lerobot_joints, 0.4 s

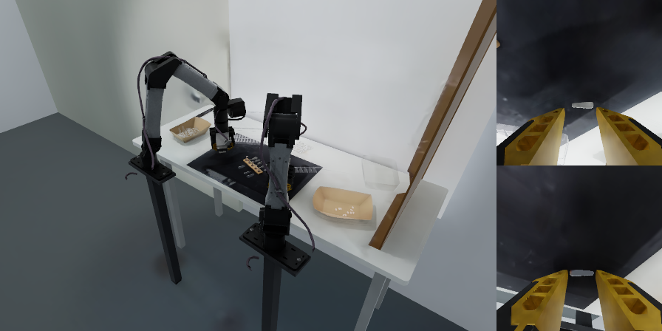R joints 33 99 54 -47 0 2, 229 -160 12, -2 -1 -100, 52 -85 0, 36. L joints -26 103 62 -48 0 104, 277 177 21, 1 1 -100, -76 64 -1, 41. Camera -539 -682 777, 61 54 -58, 66 -75 -1
{"right_j1.pos": 32.9, "right_j2.pos": 99.4, "right_j3.pos": 54.5, "right_j4.pos": -46.6, "right_j5.pos": 0.3, "right_j6.pos": 1.6, "right_grip.pos": 38, "left_j1.pos": -26.1, "left_j2.pos": 103.5, "left_j3.pos": 61.8, "left_j4.pos": -48.1, "left_j5.pos": -0.1, "left_j6.pos": 104.1, "left_grip.pos": 44}

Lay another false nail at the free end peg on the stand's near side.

{"right_j1.pos": 32.8, "right_j2.pos": 100.3, "right_j3.pos": 54.8, "right_j4.pos": -46.9, "right_j5.pos": 0.0, "right_j6.pos": 1.3, "right_grip.pos": 39, "left_j1.pos": -25.9, "left_j2.pos": 105.7, "left_j3.pos": 61.9, "left_j4.pos": -48.2, "left_j5.pos": 0.2, "left_j6.pos": 103.7, "left_grip.pos": 45}
